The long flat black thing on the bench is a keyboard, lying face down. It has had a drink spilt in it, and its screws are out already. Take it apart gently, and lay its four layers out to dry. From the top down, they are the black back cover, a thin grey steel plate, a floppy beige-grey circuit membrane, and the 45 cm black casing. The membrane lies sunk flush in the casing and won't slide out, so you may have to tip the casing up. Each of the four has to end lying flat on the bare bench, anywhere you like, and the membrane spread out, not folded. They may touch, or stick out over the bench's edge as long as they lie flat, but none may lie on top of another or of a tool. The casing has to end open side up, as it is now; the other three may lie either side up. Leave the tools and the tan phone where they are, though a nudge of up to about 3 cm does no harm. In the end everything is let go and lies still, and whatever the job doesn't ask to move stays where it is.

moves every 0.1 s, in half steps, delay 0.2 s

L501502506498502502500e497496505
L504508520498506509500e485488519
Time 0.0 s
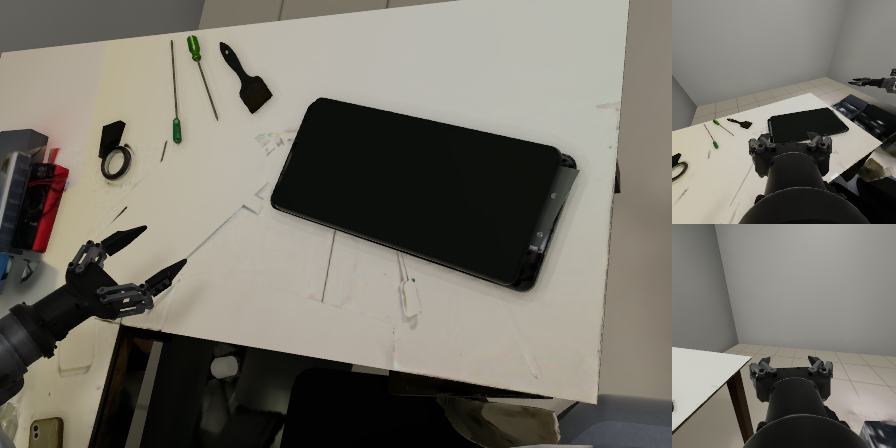C559 R559687353494522597600501506090e563687191 L365656310549558565581499441090e370627183

L510518541495512517500e472474538
L517530558491516526500e460462558
L526536575490522532500e454452580
L538542587490530536500e453446598
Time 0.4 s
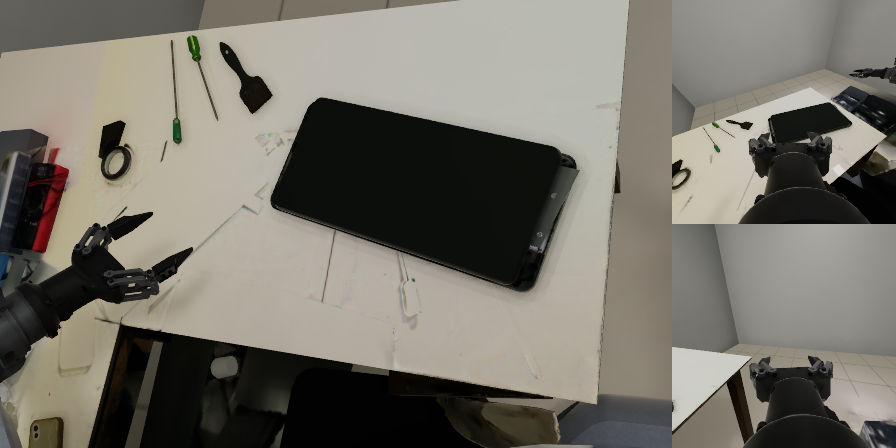C559 R559687353494522597600501506090e563687191 L366658316546564561577505436090e367624190

L550550595491534540500e456442616
L561556601492538544500e467440630
L576560602494542546500e477442642
L592564601496546543500e493446650
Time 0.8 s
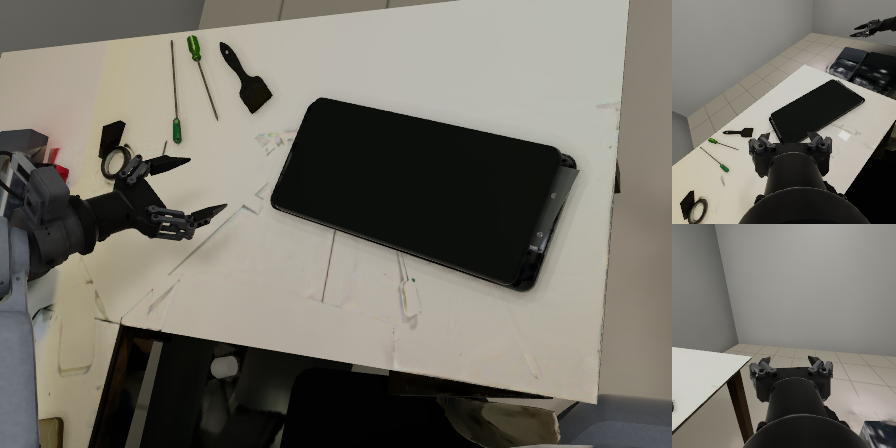C559 R559687353494522597600501506090e563687191 L374667336537580547558520421090e358613211

L604568593497550541500e508452653
L617568584501552540500e524464650
L625568573503550536500e536470642
L629568558501550530500e547476632
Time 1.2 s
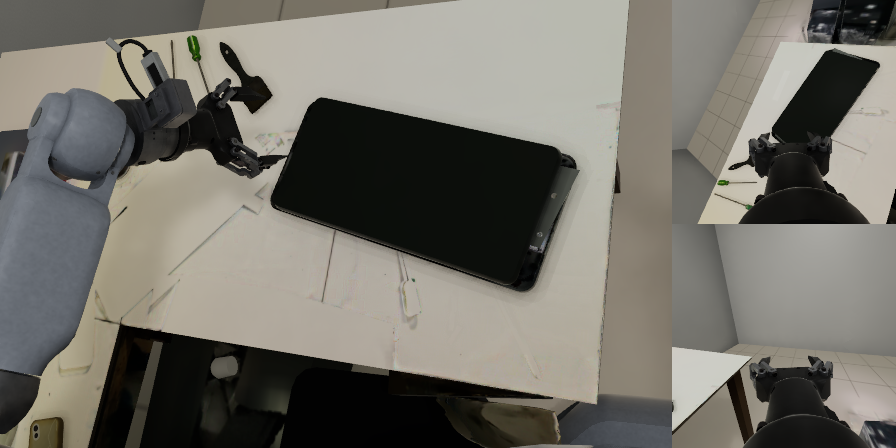C559 R559687353494522597600501506090e563687191 L394679357523590536518532407090e357602242

L626564544503546526500e552484617
L613558530504540520500e550492597
L599550518503534516500e544496575
L571538509502526512500e536500554
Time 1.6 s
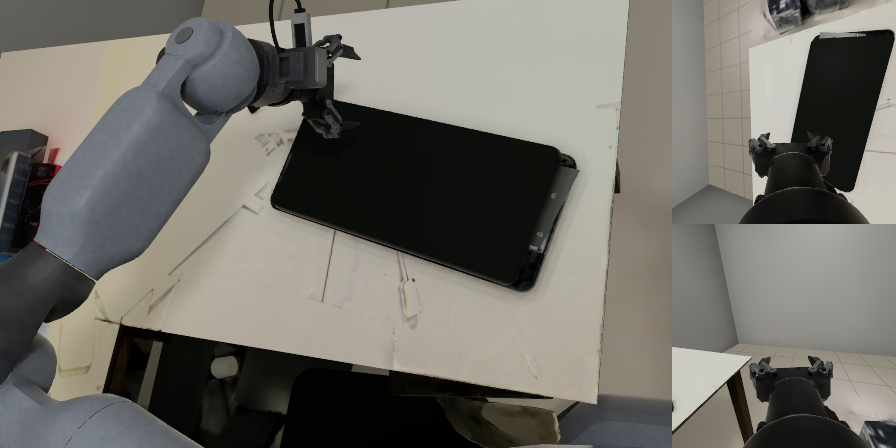C559 R559687353494522597600501506090e563687191 L420692369515593533478535409090e366598268

L543522502501516506500e522500531
L513510502e508500511
L500504502
L496502501
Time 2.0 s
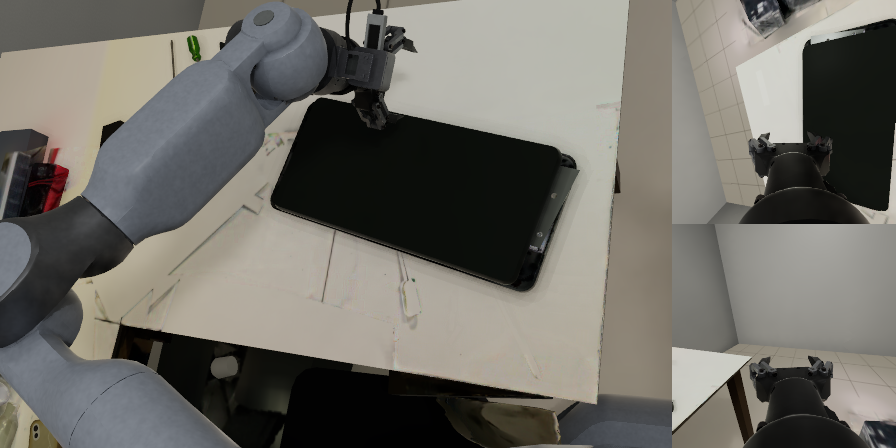C559 R559687353494522597600501506090e563687191 L434698371514594532462535414090e373597278

hold
hold
L500520500500500500460
L500538500498500500460
L499548496491500504460
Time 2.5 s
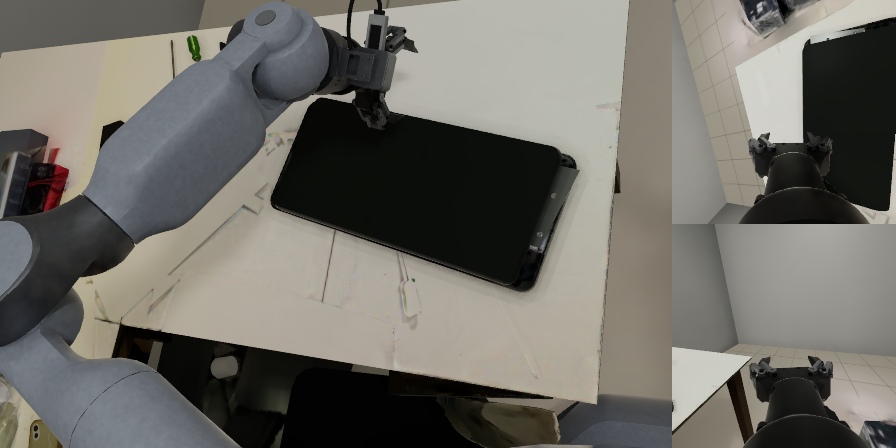C559 R559687353494522597600501506090e563687191 L434698372514594532461535415090e373597278

L500546498487498506460
L500544500483498507460
L498546498481500508465
L496544503483500509481
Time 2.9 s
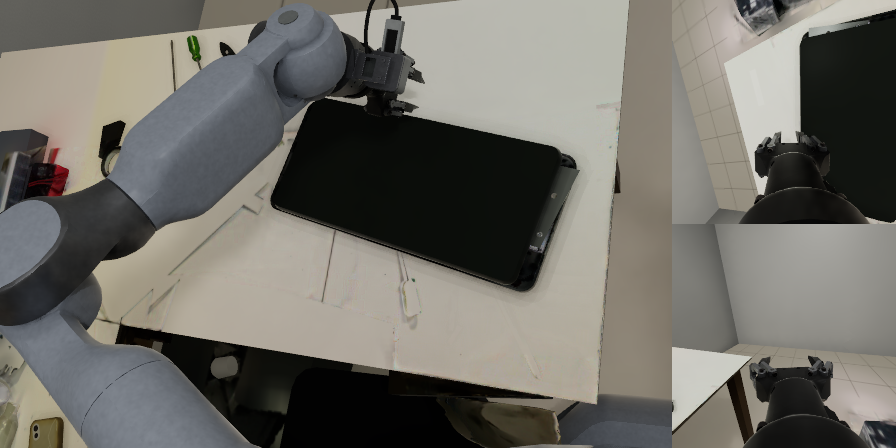C559 R559687353494522597600501506090e563687191 L434708371511596525461528412027e378599284

L496546501483498509500
L496536501491498504500
L494526503
L486514478
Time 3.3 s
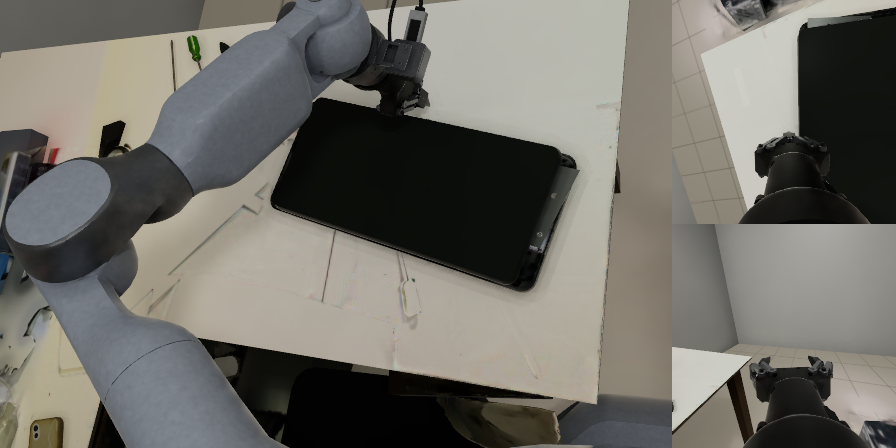C559 R559687353494522597600501506090e563687191 L434716371506599514459515410000e385602291

L481506453500496500500
L477500441498494500500
L483500440
L480504437498496500500
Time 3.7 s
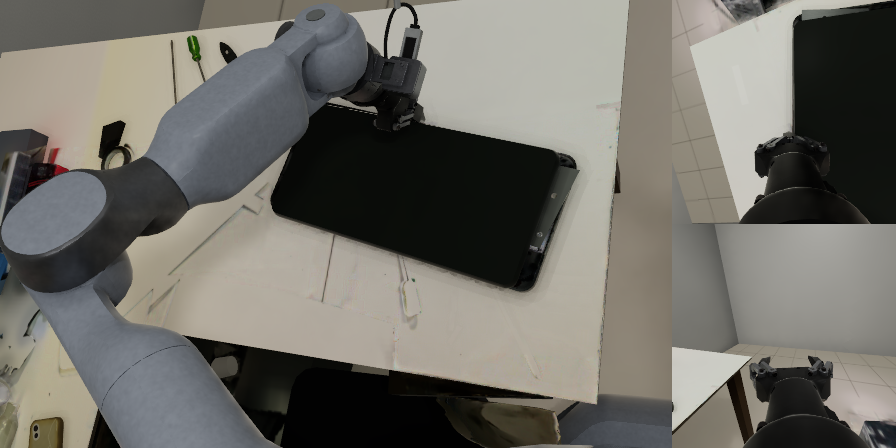C559 R559687353494522597600501506090e563687191 L430719366505599514462515409000e382602289

L479504433498494500500
L481504430498494500500
L483504432498494500500
L492504455
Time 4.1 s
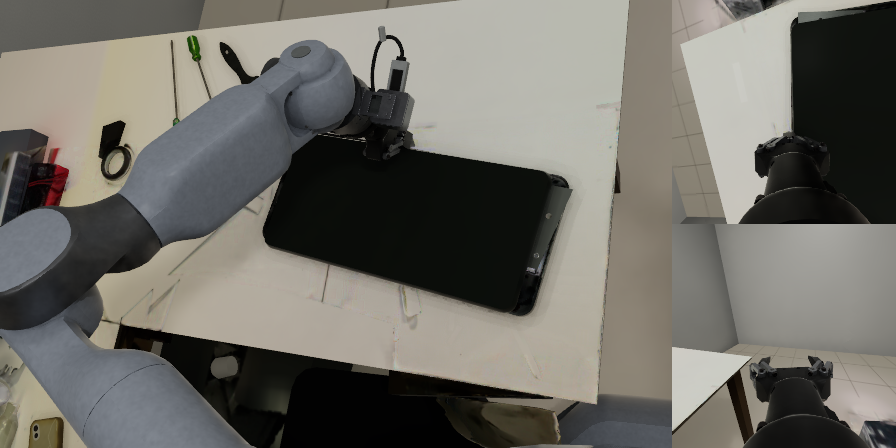C559 R559687353494522597600501506090e563687191 L427718357505599515465516408000e375601281

L495504460496498499500
L490502459498496498500
L488504455498496500500
L494504469
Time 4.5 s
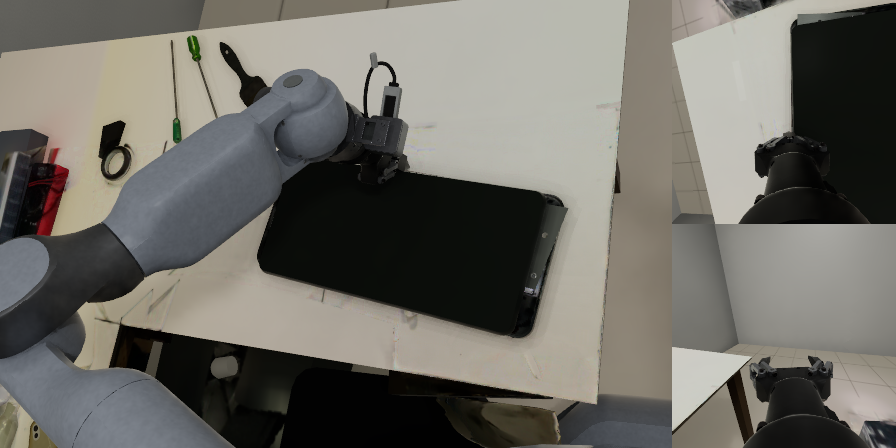C559 R559687353494522597600501506090e563687191 L424718348505599515468516407000e370601275

L497504472496498501500
L495504472
L495504472
L495504474498498500500
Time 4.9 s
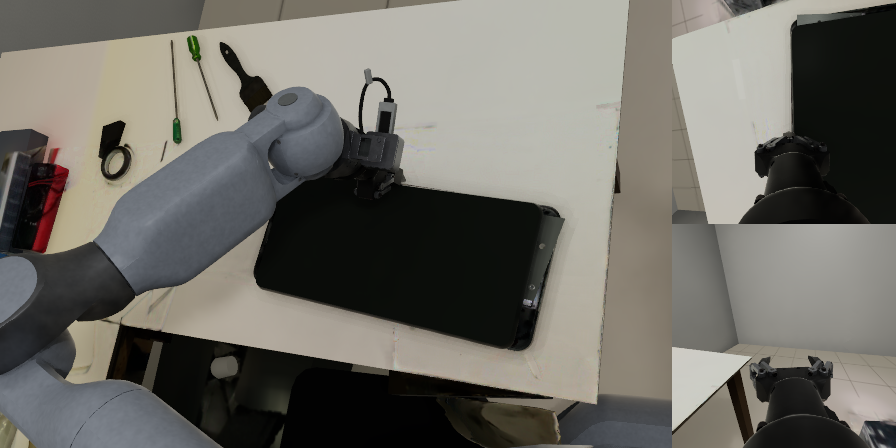C559 R559687353494522597600501506090e563687191 L422718343504599515470516406000e368601271

L496504476
L496504478
L496504478498498498500
L496504478
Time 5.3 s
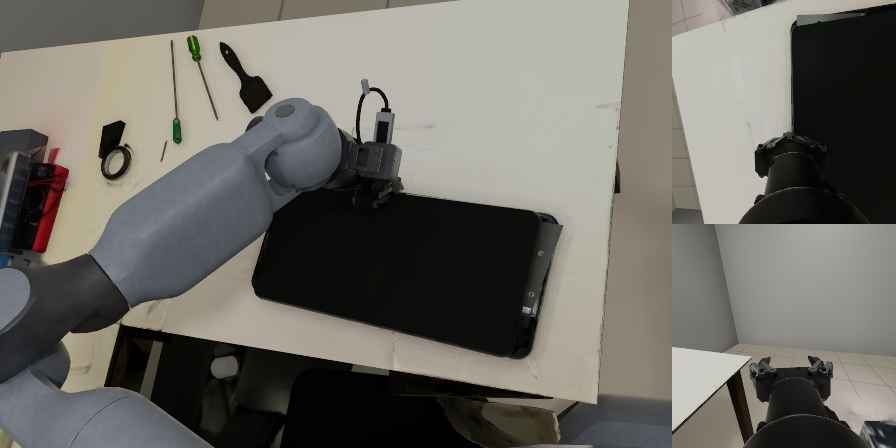C559 R559687353494522597600501506090e563687191 L421718340504599515472516405000e366601268

L496504480
L499504486
L500504488
L500504488
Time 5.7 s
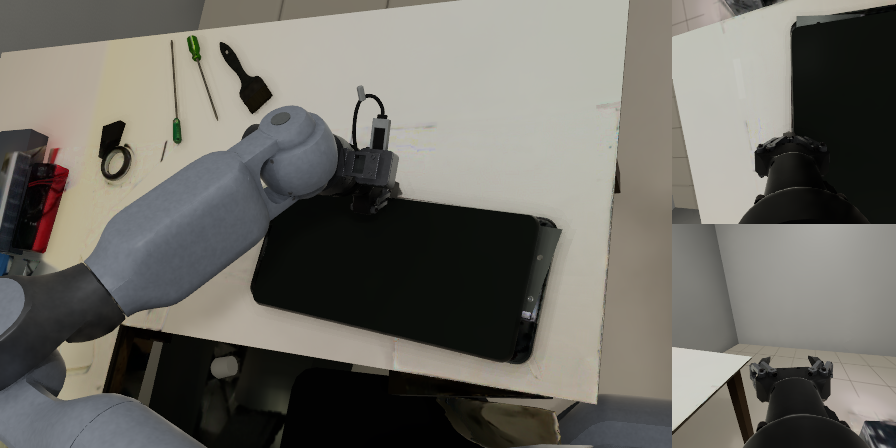C559 R559687353494522597600501506090e563687191 L421718338505599516473516405000e365601266

L500504490
L500504490
L498504490
L499504492
L499502496
hold
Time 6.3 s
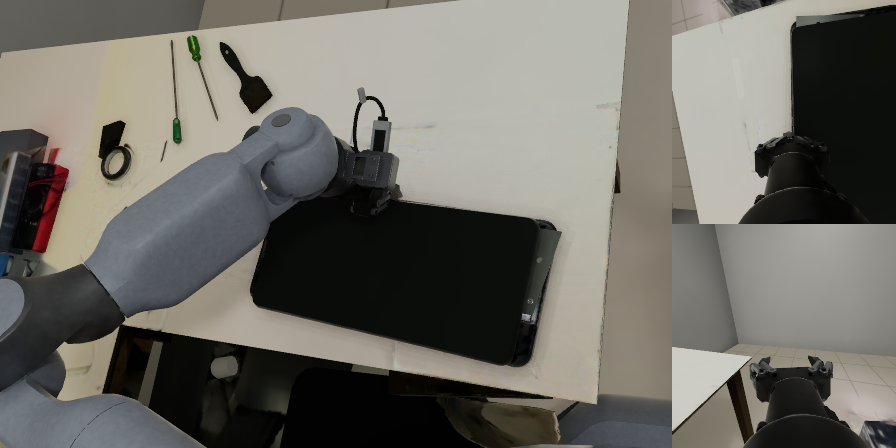C559 R559687353494522597600501506090e563687191 L421719337504599515472515405000e365601266

hold
L493500471498498500500
L484500444498496500500
L481502428500494500500
L485500430500494500500
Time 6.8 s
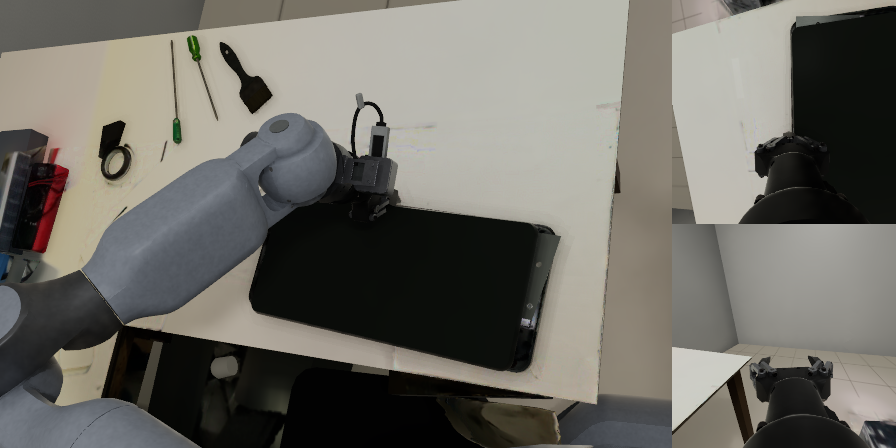C559 R559687353494522597600501506090e563687191 L419719333504599514474515405000e364601263

L490498433500494500500
L490496435502494500500
L505478460
L521458484
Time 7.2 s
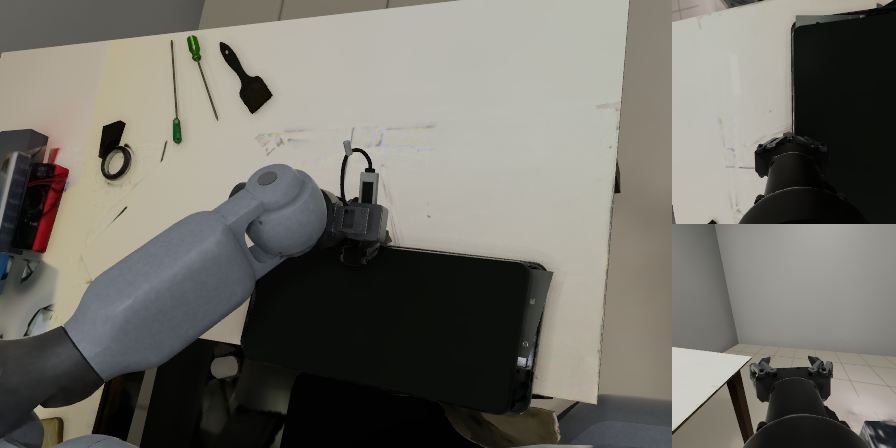C559 R559687353494522597600501506090e563687191 L415719319503599514479514403000e359602251

L516464487
L501480473
L492490457
L494492454
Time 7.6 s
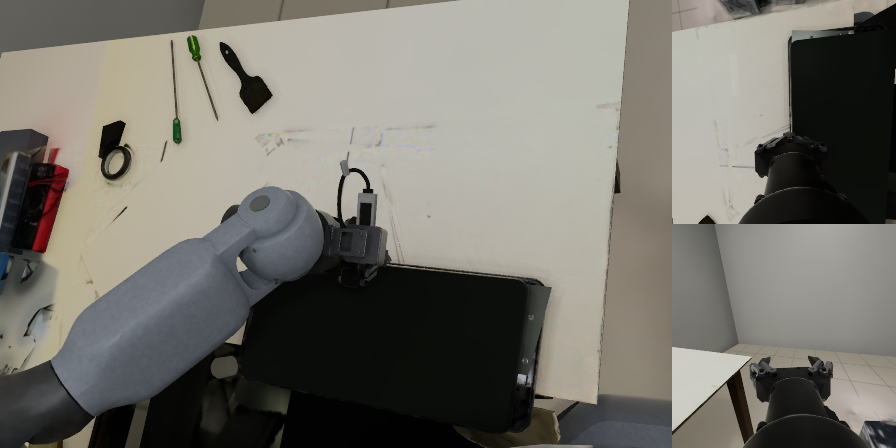C559 R559687353494522597600501506090e563687191 L417715310503599513479513403000e357602242

L498474478
L502456502
L497458496522502496514
L490474469537500493509
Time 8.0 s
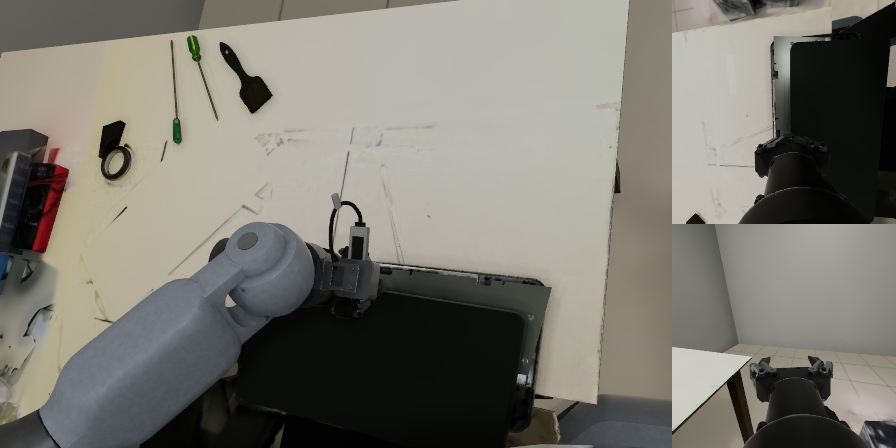C559 R559687353494522597600501506090e563687191 L415712301503599512480512403000e356604228

L493486438537498491512
L494486436537500491506
L492486434535500492512
L490486433535498492509
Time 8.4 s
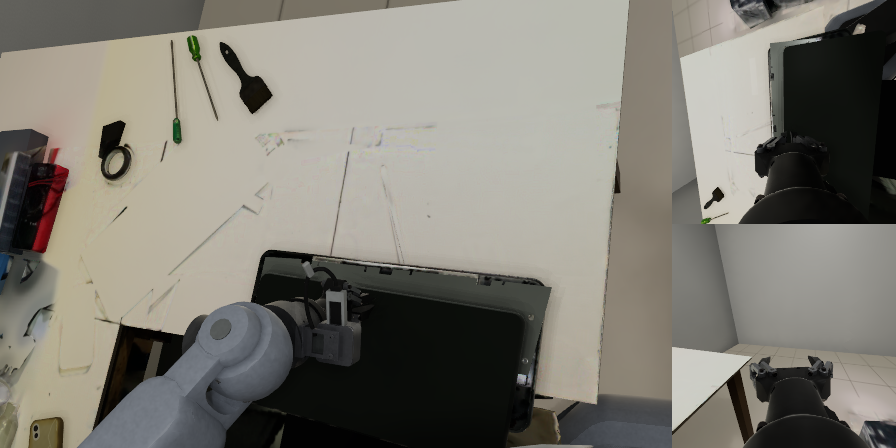C559 R559687353494522597600501506090e563687191 L413707294507593535480536409011e361604198

L486488433535498492513e631460340
L483492432533498492509e641470360
L478492437535496492512
L476494433533496492508
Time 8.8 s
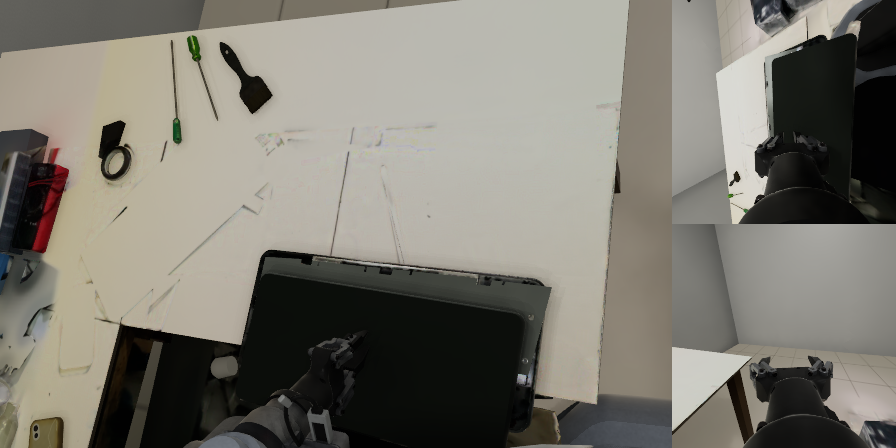C559 R559687353494522597600501506090e563687191 L412704282513582556481558421023e380596165

L474500427531496494511e607492442
L475502429531498494507e591508453
L474506438525496493507
L476512445518496497500
